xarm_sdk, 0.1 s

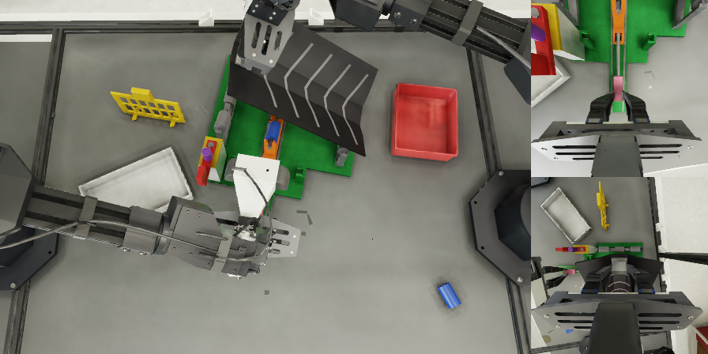R 244 19 199, 8 34 -94, 98 -21 1, 32. L -2 20 45, 35 -7 -94, -19 -98 0, 20. Camera -146 -1 780, 30 0 -95, -1 -100 0
right.set_servo_cartesian([243.6, 19.1, 198.6, 179.5, -20.7, 78.1])
right.set_gripper_position(436)
left.set_servo_cartesian([-1.9, 19.8, 45.2, 179.9, -20.7, -10.9])
left.set_gripper_position(268)

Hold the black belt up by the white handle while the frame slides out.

right.set_servo_cartesian([243.7, 18.5, 195.9, 179.6, -20.2, 78.1])
right.set_gripper_position(0)
left.set_servo_cartesian([-47.5, 31.7, 46.1, 180.2, -20.7, -12.2])
left.set_gripper_position(0)
